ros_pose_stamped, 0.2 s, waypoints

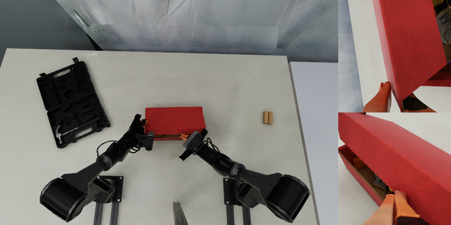R 225 -36 108, 55 63 -54, 76 -66 1, 0. L 280 135 123, 70 -35 -62, -62 15 -77, 9. Camera 60 22 971, 31 0 -95, 2 -100 0
right_pose: {position: {x: 0.2246, y: -0.0364, z: 0.1082}, orientation: {x: -0.798, y: -0.365, z: -0.438, w: 0.197}}
right_gripper: {position: 0.0000}
left_pose: {position: {x: 0.2804, y: 0.1351, z: 0.1232}, orientation: {x: -0.525, y: 0.733, z: -0.385, w: 0.199}}
left_gripper: {position: 0.0093}

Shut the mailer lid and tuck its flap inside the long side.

right_pose: {position: {x: 0.2249, y: -0.0370, z: 0.1082}, orientation: {x: -0.798, y: -0.366, z: -0.436, w: 0.198}}
left_pose: {position: {x: 0.2768, y: 0.1368, z: 0.1150}, orientation: {x: -0.486, y: 0.754, z: -0.399, w: 0.189}}
left_gripper: {position: 0.0140}
